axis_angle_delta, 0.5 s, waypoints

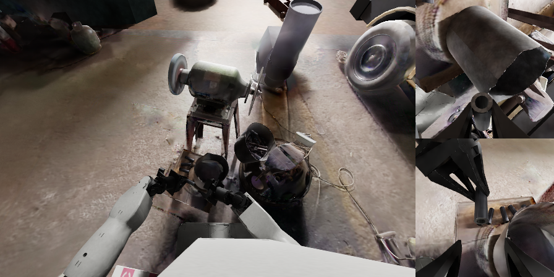R 333 96 219, 38 78 -49, 90 -44 0, 47. L 370 186 202, 32 -56 -76, 74 -36 57, 20. Base. Camera 161 59 1044, 47 2 -88, 2 -100 -1

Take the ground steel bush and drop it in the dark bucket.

right position: 1.7 4.5 -1.9; rotation: -0.30 0.53 0.79 1.1
left position: 0.1 0.0 0.1; rotation: -0.62 -0.78 0.09 0.2; gripper: 0.0
